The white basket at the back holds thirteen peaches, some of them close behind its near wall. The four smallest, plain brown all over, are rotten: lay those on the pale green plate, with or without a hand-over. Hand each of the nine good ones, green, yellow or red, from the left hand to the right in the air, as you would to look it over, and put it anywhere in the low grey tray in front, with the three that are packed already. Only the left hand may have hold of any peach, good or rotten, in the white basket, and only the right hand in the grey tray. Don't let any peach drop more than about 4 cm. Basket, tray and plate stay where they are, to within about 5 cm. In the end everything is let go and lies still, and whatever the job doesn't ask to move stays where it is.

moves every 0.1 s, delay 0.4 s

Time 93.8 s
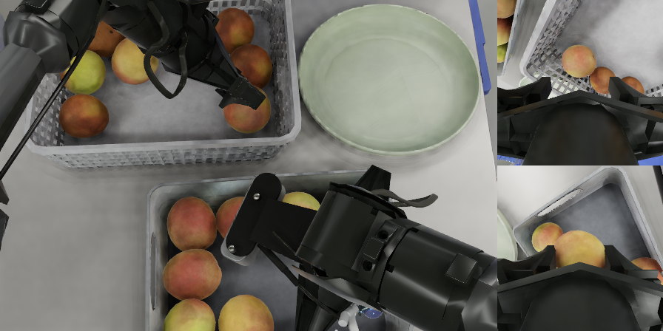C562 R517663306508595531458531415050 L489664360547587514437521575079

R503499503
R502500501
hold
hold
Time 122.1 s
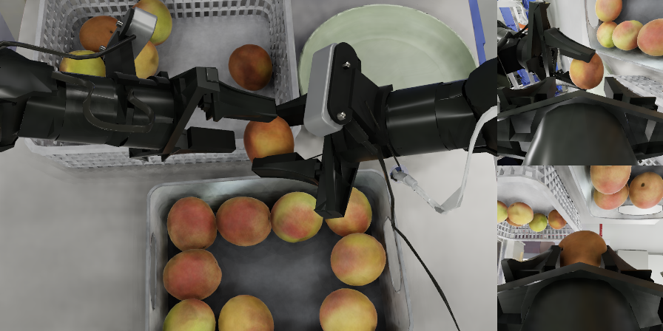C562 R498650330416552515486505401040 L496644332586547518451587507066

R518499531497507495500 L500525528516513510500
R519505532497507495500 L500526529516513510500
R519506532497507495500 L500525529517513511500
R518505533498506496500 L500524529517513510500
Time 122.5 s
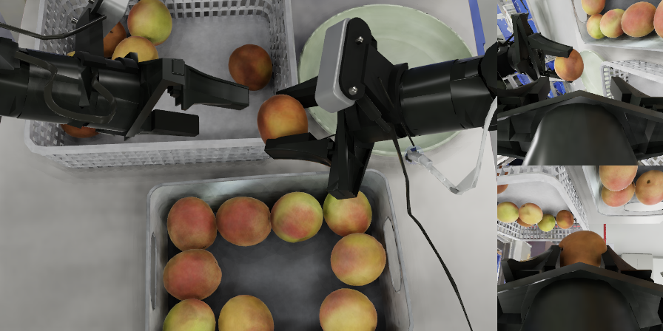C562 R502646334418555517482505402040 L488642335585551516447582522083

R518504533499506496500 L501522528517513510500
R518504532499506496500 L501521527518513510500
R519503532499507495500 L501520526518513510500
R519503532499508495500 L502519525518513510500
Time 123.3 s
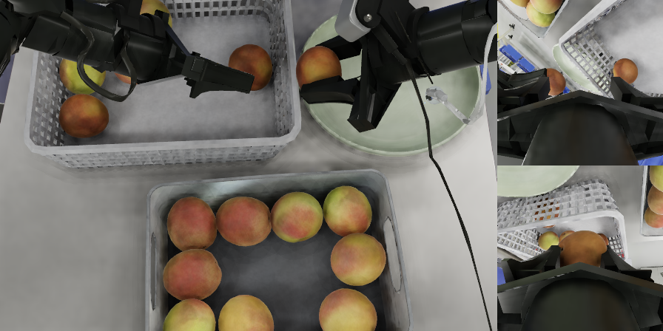C562 R511654353426564521472499404040 L488654354578561513446556562083

R517501527500510493500 L502507510510506505500
R516500524500511492500 L503506511511506505500
R515499522500512491500 L503506514512507506500
R514498523501513491500 L503506515513508506500
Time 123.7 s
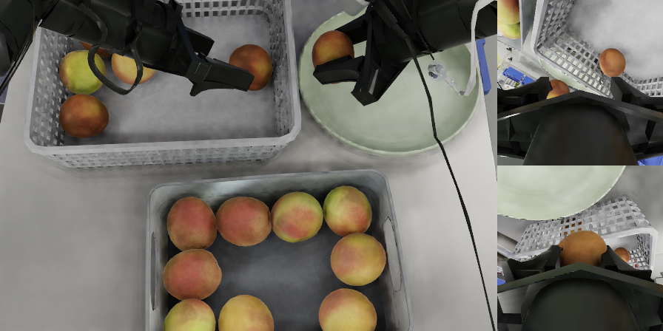C562 R516661364435572523463496407040 L488659362574566513452538579083

R511495519502510493500 L502505511511506505500
R508491516503508494500 L502504511511506505500
R507488514504507495500 L502503512511506506500
R506487513505507495500 L503502513512505506500
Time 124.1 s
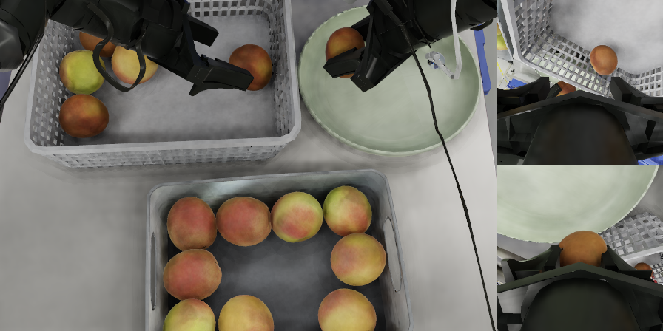C562 R520667370444580523454494411040 L489662366572568514457527586083

R506486513506506495500 L503502511511505505500
R506484513507505496500 L502501510509503504500
R505481512507504497500 L502500510509503504500
R505479511508503498500 L502499511510503504500
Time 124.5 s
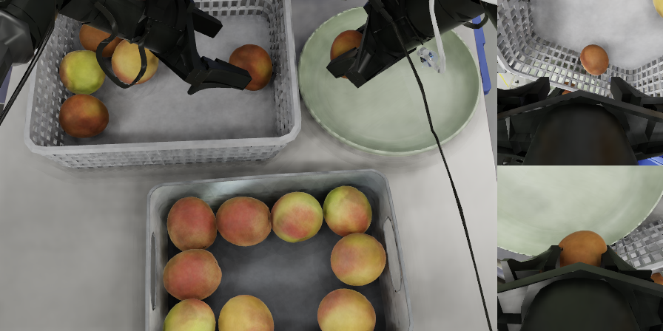C562 R522672373451584523448492415040 L489664369570570514463518591083

R504478511508502498500 L502499511510504504500
R504478511508502499500 L502498509508502503500
R504479510508502499500 L502496506506501502500
R504481509507502499500 L502495504505500502500
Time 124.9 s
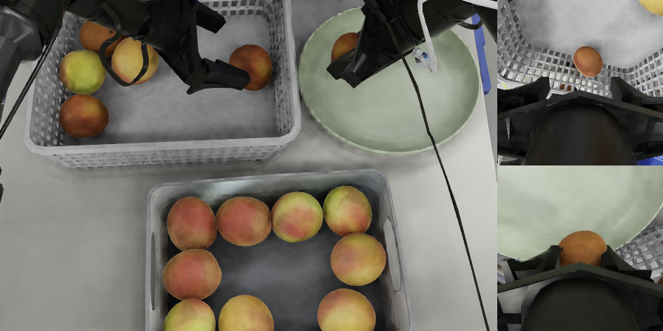C562 R522673373454586523445492417040 L489666371568571515468510594083

R503484508506502499500 L502494504504499501500
R502488506505501500500 L502494504504499501500
R501493504503501500500 L502494504504499501500
R500498502 L501494503504499501500
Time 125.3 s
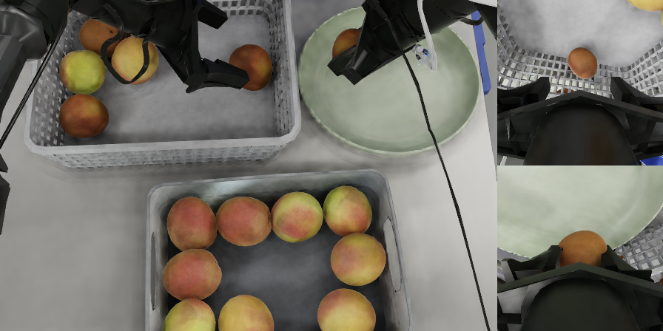C562 R523672374455586524445495417040 L489667373568572516471506596083

L501494503503499501500
L500495503503499500500
L499497503
L499498502
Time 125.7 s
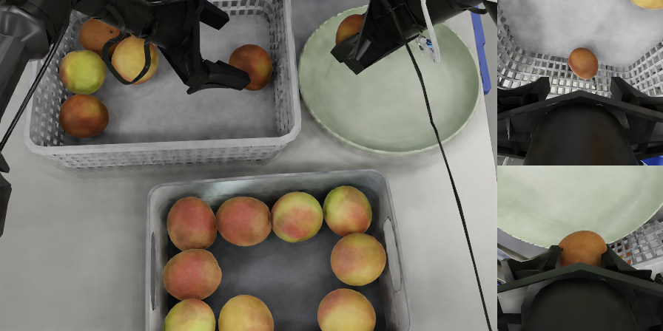C562 R523668376456585529444499417040 L489668372567573516472505596083

hold
hold
hold
hold
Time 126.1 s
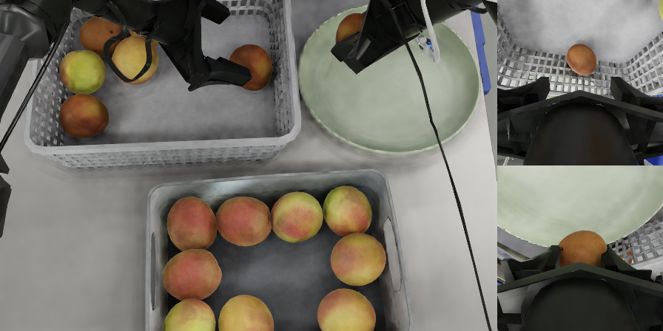C562 R523668376456585529443499418040 L490666373567572518472502596083

hold
hold
hold
R500508500 L504509502500500500495
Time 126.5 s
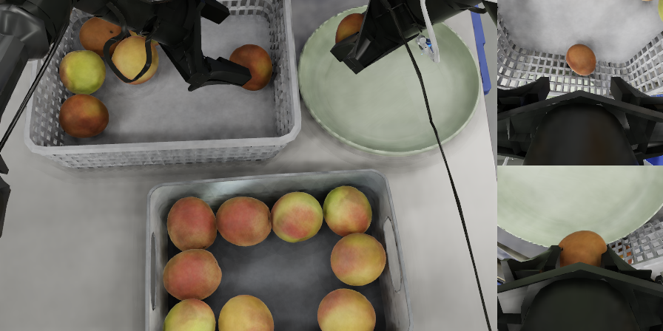C562 R523668376456585529443499418040 L489666373566572518472502596083

R501514500 L509519504499499500495
R500518500 L512525505499500500493
R500517501 L515529503498500500495
R498515501 L514525502
R498513501 L512519502
R498512500 L509514501
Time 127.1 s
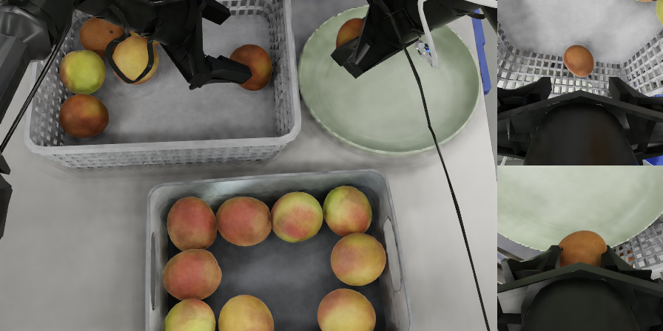C562 R524671376456585529443499418040 L490668374566572519471501596077

R498511500 L508511501
R498511500 L507511500
R498511500 L507511500
R498511500 L508510500
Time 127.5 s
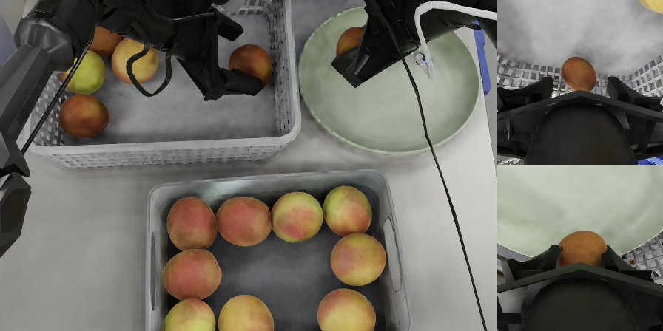C562 R524674376457585530443500418040 L493676375566573519471502596074

R498510500 L507509500
R498509500499499501520 L506506500500501499495
R498508499499499501520 L506504500500501499495
R498507499499499501511 L505502500500501499491
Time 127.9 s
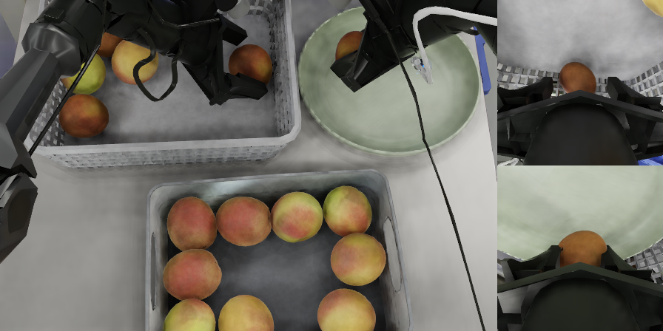C562 R524676376457585530443500418040 L494679375566573519470502595074

R498507498 L504502499500501500491
R499507498 L504501499500501500491
R499507498 L504500499500501500491
R499506498 L504500499500501500491
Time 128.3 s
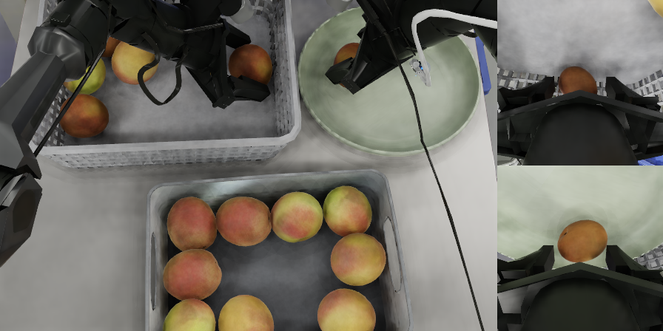C562 R524677377456584531443501418059 L495681376566573518471503596068

R499506499 L503500499500501500491
R500505499 L502501499500500500491
R500503499 L500501499500500500491
L500501500500500500491
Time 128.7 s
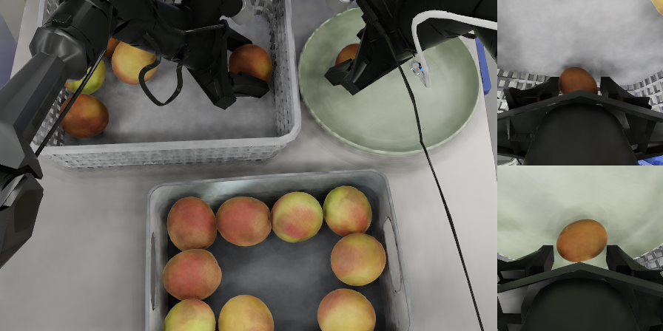C562 R524678376456584531443501418060 L495681376566573518471503596055

L500501500500500500491
L500500500500500500491
L500500500500500500491
L500500500500500500495
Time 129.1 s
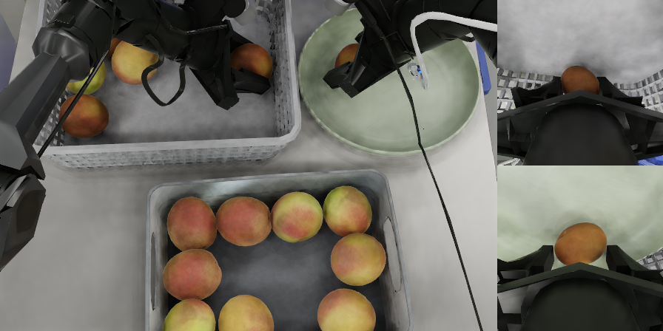C562 R523679376456584530444499417060 L496681375566573518471502596043

L500500500500500500495
R502492498 L499497499500500500495
R504484496 L497494499500500500506
R505471490498502502500 L496490499
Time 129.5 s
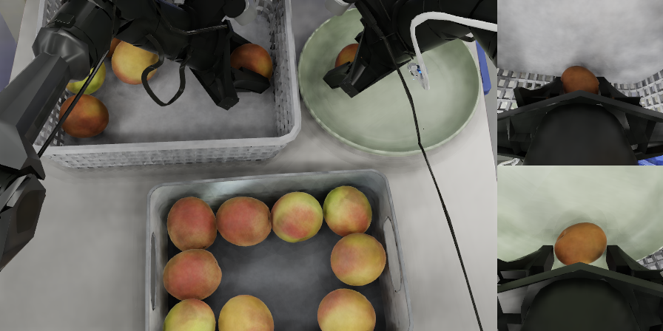C562 R523679376456584530444499417060 L496681375566573518471502596040

R505458486497504504500 L494486498
R504461488497504504500 L494485498
R498468481493507506500 L491479498
R492474475490510510500 L488474498
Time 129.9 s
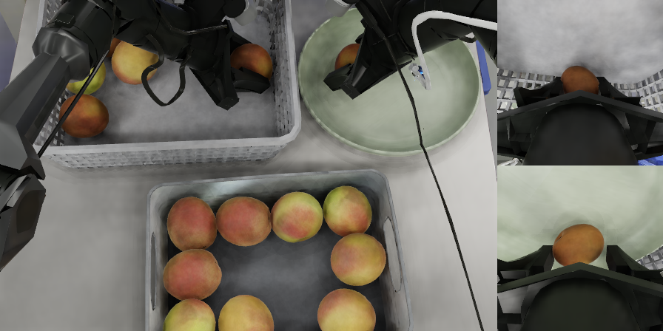C562 R524678375455585528444498417060 L496681375566573518471502596041

R488477469487513513520 L486467497
R485479466485513514520 L484461498
R484480466485513514509 L487459496501498499500
R482481465484513514500 L489459495501498498500
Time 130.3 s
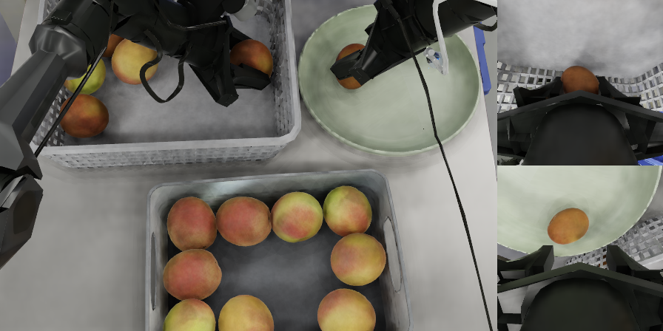C562 R524667370453584526440491421060 L496678375567572518472502596041

R482482466484513514500 L492461492500497497500
R482483466484512514500 L495463489499497497500
R483484467484512515500 L498469482498497496500
R483485468484512515500 L500474476498497495500
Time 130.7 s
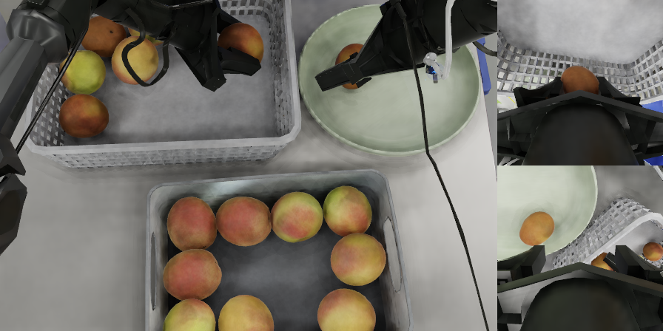C562 R521660360445581522431471434079 L493668374567572518472502596041

R483486469483512515500 L503481471497497494500
R483486471483512515500 L505485471498497493500
R485489476485511513500 L508489467498497492500
R486492480487509512500 L509492463497497491500
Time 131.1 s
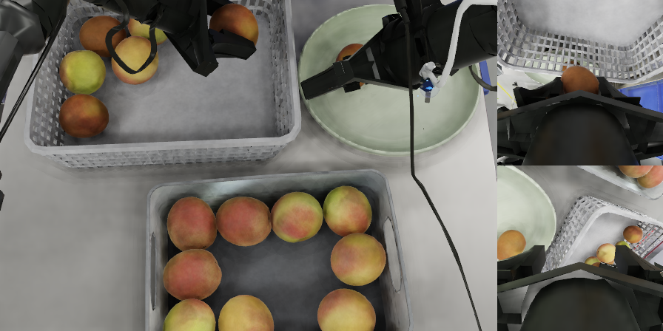C562 R517654350437576519427452451079 L492657370569570520470503595041

R488493483489508510500 L510493460497498491500
R490496488491506508500 L508495471498498493500
R490496488490506508500 L509496470497498491500
R490497488490507509500 L508498468496497490500
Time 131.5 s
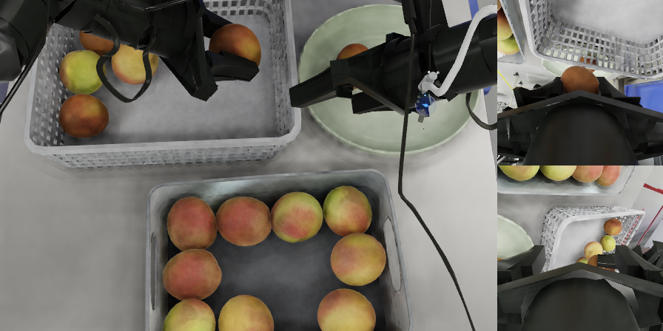C562 R513649341430569517429436470079 L493652358573566520467509594041

R490497487489507509500 L508499467495497490500
R490497489490506509500 L509500470495498491500
R492499492492504506500 L507501481496499494500
R492499492492504507500 L506502484496499494500
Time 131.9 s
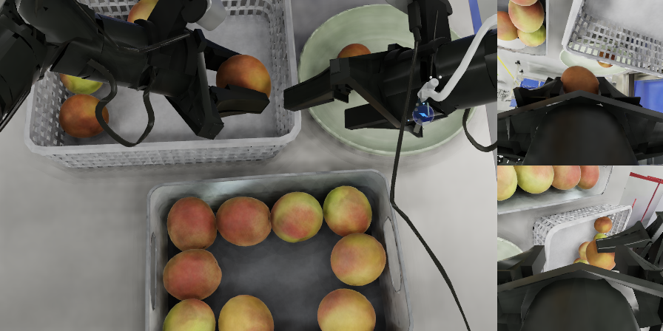C562 R512647338427566517432429480079 L496650348577561520466512593041

R491499490491504507500 L505503484496500494500
R491499490491504508500 L505504484496500495500
R491499491492504507500 L505504486496501495500
R492500492492504506500 L505504487496501496500
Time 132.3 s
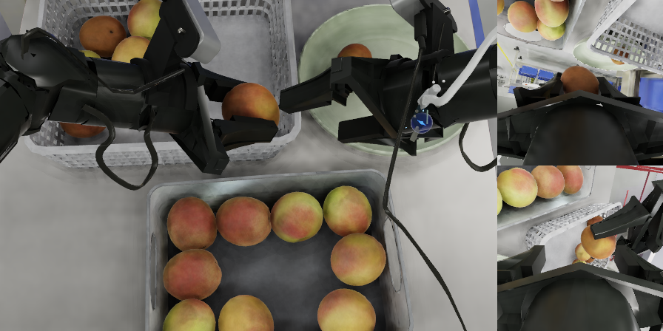C562 R510645334423561518437423491079 L498648338581553523462518591041

R493501494493503505500 L505504489496501496500
R493501493492502506500 L505505492496502498500
R492501492492503506500 L504505494497503498500
R492500491491503507500 L504506495497503499500
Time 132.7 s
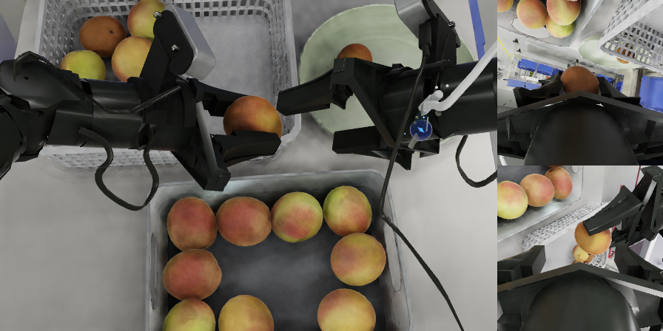C562 R509643332421558519440420498079 L498648335583550524461520590041

R493501494493502505500 L504506496497503499500
R494503496495500504500 L504506496496503499500
R494504498496499503500 L504506495496503499500
R494505498496499502500 L504506495496503499500
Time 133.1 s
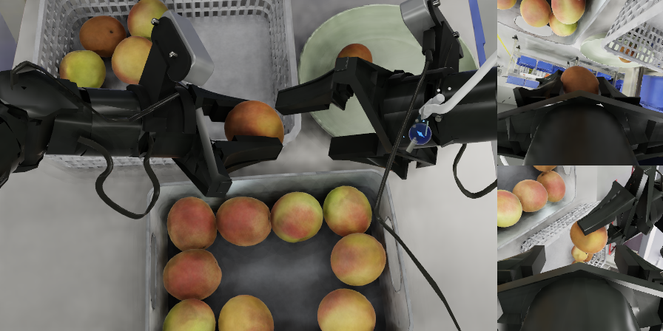C562 R508642330419555521444417506079 L499647333584548525461521589041

R495505498497499502500 L503505496497502499500
R495505498496499502500 L502503497
R496505499497499501500 L501501498
R497505499 L501501498
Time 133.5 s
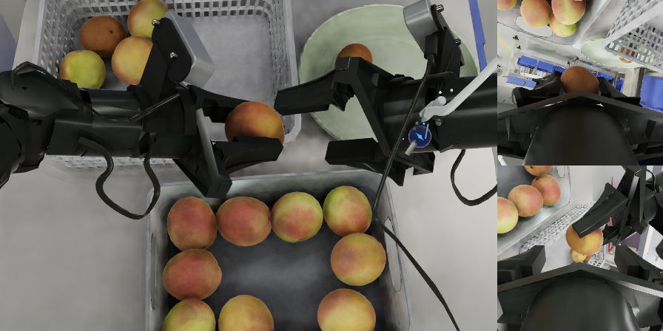C562 R508641329419554521447416509079 L499648333584548525461522590041

R498504499
R499502499
hold
hold
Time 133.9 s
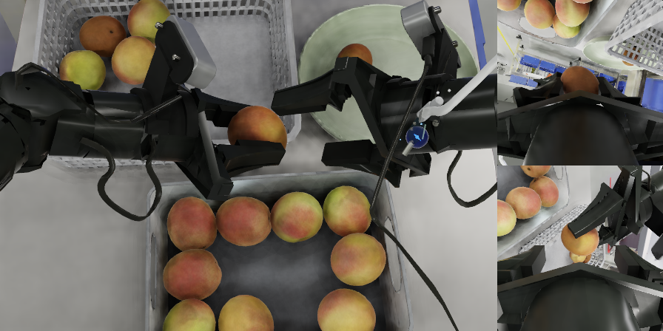C562 R507642329418553521448415510079 L500648332585548523462524589041

hold
hold
hold
hold
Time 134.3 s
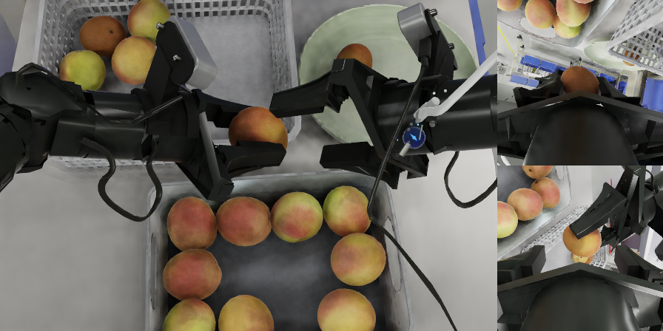C562 R507642329418554520447416511079 L500648332585548522463524590041

hold
R493503502
R487506503
R483508505
R483508507
R485506508
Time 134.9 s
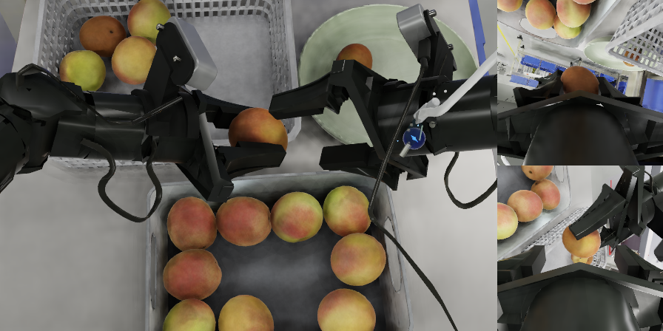C562 R506642328418554519447416511079 L500649332585548522463524590041

R489504509
R492502507
R494501507503501500495
R494501506503500500495
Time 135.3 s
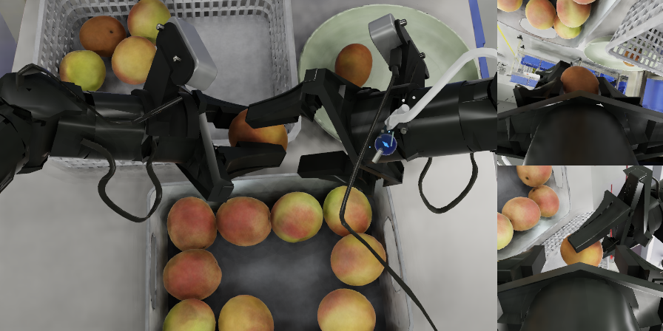C562 R501646328417554517447416512079 L500649332585548522463524590041

R494501506
R493501506
R495499505503501500495
R497498505503501500495
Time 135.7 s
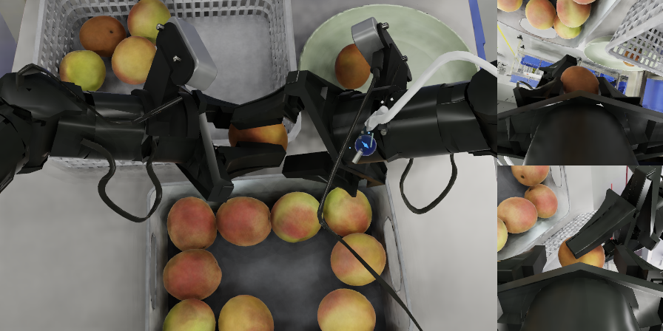C562 R498648329417554517448416512076 L500649332585548522463524590041

R499497505503501500491
R500497504503501499491
R500496503503501499491
R500496503503501499491
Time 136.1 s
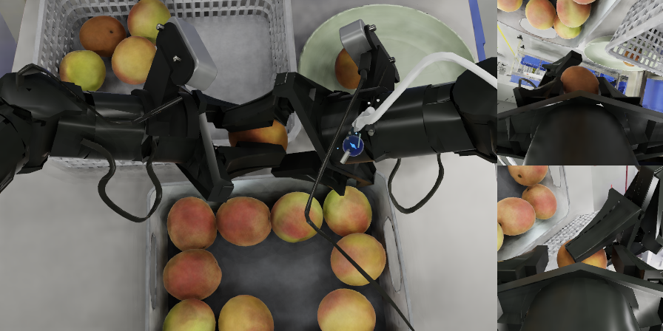C562 R495650330417554517448416512071 L500649332585548522463524590041

R501496503503501499491
R501496503502501499491
R501497501502500500491
R501498500501500500491
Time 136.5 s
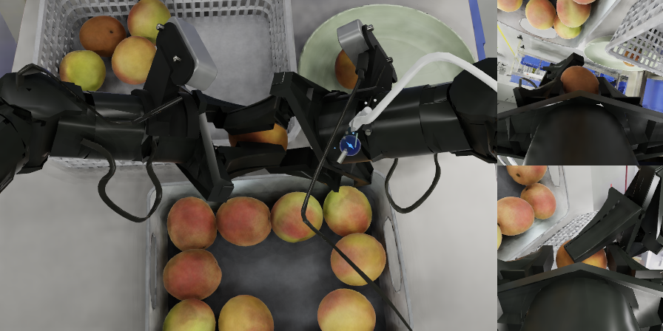C562 R495650330417553517448416512058 L500649332585548522463524590041

R501499500501500500491
R501499500501500500491
R501499500501500500491
R501499500501500500491
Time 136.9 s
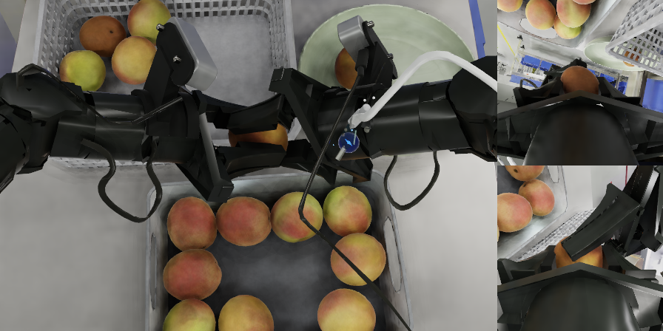C562 R495649331417553518448415512046 L500649332585548522463524590041

R501499500501500500495
R501499499501500500495
R501499500501500500495
R500499500500499500506
